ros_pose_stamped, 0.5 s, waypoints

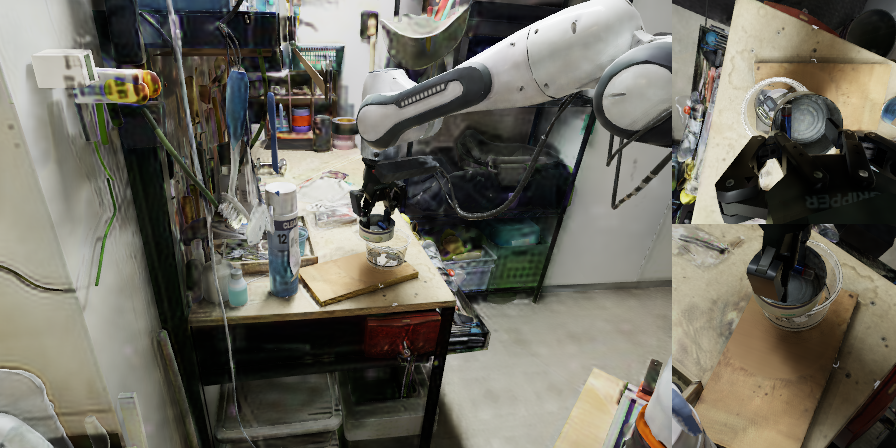R 627 -52 131, -1 0 -100, 29 96 0, 55. Camera 85 634 561, 63 -64 -44, -71 -71 1
pose: {position: {x: 0.6272, y: -0.0520, z: 0.1311}, orientation: {x: -0.149, y: -0.989, z: 0.001, w: 0.004}}
gripper: {position: 0.0546}

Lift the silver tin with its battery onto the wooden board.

pose: {position: {x: 0.6470, y: 0.0370, z: 0.1285}, orientation: {x: 0.048, y: -0.999, z: 0.000, w: 0.002}}
gripper: {position: 0.0627}
